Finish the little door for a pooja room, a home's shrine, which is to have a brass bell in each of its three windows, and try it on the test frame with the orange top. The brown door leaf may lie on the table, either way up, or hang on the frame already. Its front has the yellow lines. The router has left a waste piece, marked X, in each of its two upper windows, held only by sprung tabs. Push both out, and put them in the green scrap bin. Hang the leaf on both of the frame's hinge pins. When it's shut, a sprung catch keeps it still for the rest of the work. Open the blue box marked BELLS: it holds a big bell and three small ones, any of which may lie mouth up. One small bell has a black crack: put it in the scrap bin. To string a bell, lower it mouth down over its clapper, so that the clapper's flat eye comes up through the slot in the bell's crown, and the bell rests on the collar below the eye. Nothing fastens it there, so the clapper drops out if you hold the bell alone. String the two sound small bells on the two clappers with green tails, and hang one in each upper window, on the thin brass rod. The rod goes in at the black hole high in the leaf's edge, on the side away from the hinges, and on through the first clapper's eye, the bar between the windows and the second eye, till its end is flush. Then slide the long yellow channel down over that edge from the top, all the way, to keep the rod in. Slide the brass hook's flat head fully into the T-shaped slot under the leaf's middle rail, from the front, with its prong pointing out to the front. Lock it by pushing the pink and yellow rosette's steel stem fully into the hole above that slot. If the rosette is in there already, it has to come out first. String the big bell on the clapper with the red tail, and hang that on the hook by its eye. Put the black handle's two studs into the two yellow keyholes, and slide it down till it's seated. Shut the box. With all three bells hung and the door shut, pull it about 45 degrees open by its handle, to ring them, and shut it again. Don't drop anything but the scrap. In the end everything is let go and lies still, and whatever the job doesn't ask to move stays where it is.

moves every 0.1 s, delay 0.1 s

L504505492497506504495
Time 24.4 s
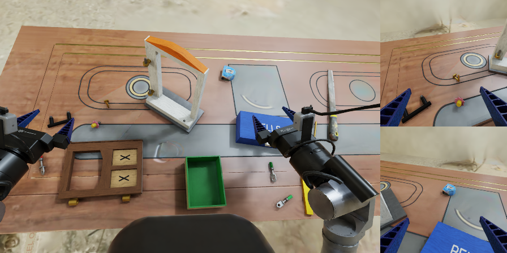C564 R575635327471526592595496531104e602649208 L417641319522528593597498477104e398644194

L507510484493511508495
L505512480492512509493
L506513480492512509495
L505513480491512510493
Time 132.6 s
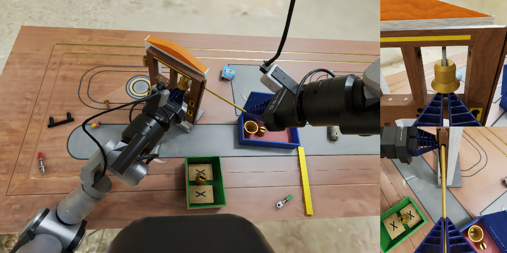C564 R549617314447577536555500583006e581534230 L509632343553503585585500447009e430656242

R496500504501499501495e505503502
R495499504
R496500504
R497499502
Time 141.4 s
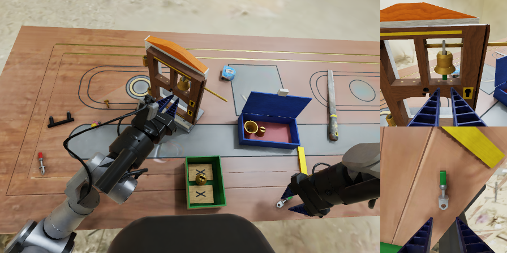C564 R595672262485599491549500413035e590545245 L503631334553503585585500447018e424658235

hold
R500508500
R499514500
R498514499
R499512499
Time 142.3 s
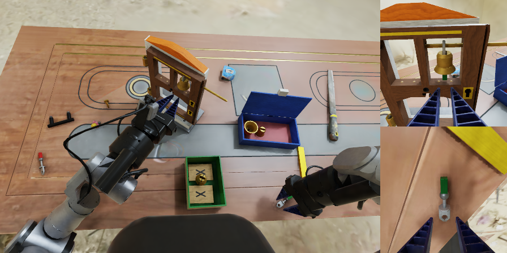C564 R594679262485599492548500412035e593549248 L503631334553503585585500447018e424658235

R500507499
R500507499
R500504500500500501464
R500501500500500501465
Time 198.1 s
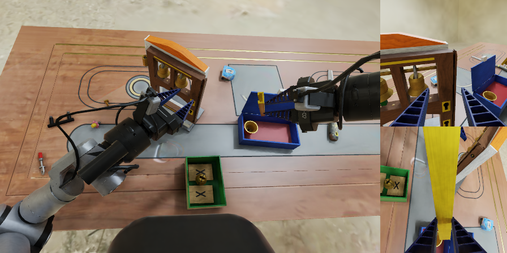C564 R557611316430567526501465594022e620579236 L510622329570500572572500430049e413647244

R470474516495512513490
R470475515495512513490
R470476515495512513490
R470477515494512513490
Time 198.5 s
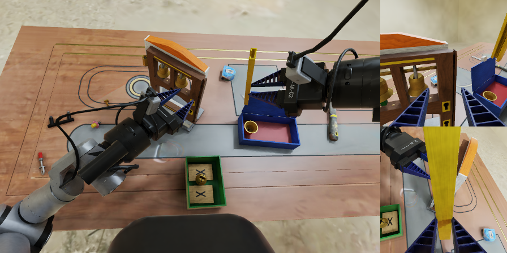C564 R546601321424556533522474594022e619581240 L510622329570500572572500430049e413647244

R470478515494512513490
R470478515495512512490
R471479513495511512490
R471479513495511512490
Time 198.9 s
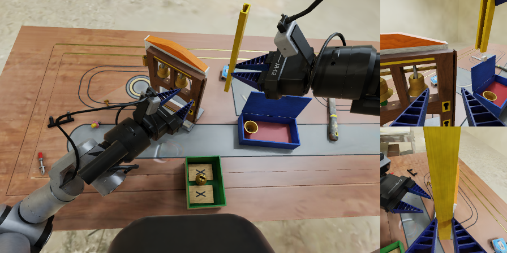C564 R533591328421544543543489590022e617582244 L510622329570500572572500430049e413647244

R479488510496507507490
R487497506499503503490
R493500506
R494501504499502501490
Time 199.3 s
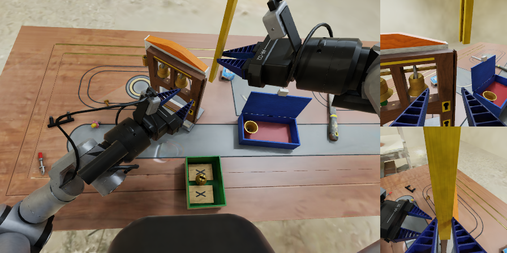C564 R525586331422539548552497586022e614581248 L510622329570500572572500430049e413647244

R494500504
R494500505500501501490
R494500505499502502490
R497500504
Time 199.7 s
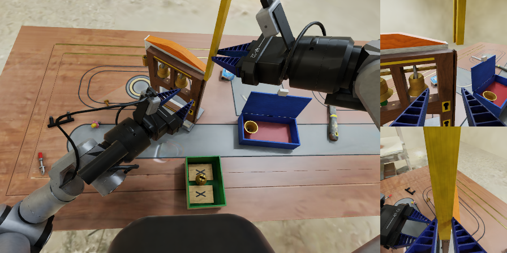C564 R523586333422538549553500585022e614581250 L510622329570500572572500430049e413647244

R499500502
hold
R501501502
R501501502
R501501502
R501501502
R501501502
hold
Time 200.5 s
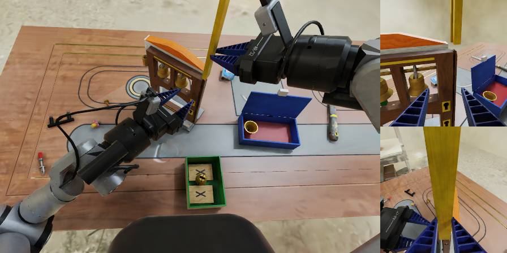C564 R522586333422538550554500584022e613581250 L510622329570500572572500430049e413647244

hold
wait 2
R500502500
R501503500501499500490
R501506500
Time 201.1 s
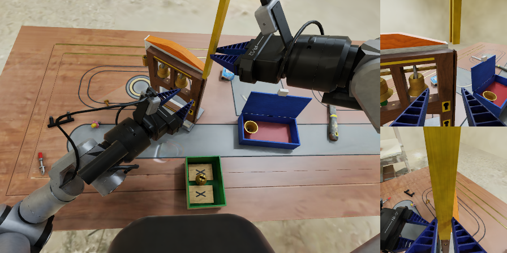C564 R522586333422537550554500584022e613582250 L510622329570500572572500430049e413647244

R501506499
R500503498
hold
R499498499
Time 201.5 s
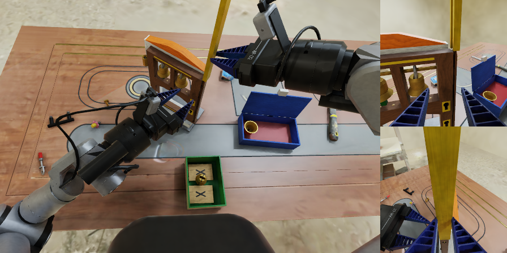C564 R523589333422538550553500585022e614582250 L510622329570500572572500430049e413647244

R499498499
R499498499
R499498499
R499498499
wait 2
R500499498
R500499498
R500501498
R500503499
R500505499
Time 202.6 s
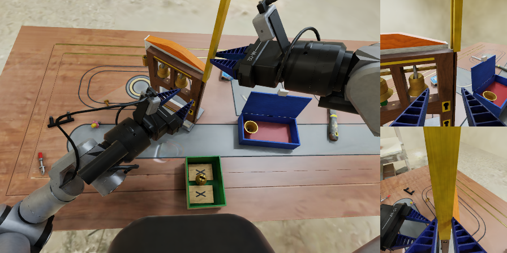C564 R523589333422537549553500585022e614582249 L510622329570500572572500430049e413647244

R500505499
R500503499
hold
hold
